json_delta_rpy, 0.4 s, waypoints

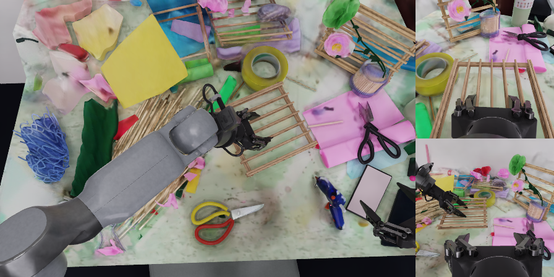R 298 -327 220, 79 22 -56, 26 -96 -1, 89. L 519 -153 66, 18 -68 -71, -96 -27 2, 63. Camera 266 35 960, 27 -4 -96, -16 -99 -1

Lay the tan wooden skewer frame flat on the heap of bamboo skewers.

{"left": {"position": {"x": 1.4, "y": 8.1, "z": 29.2}, "rotation": {"roll": -0.7, "pitch": -0.5, "yaw": -0.4}, "grip": 0.25}}
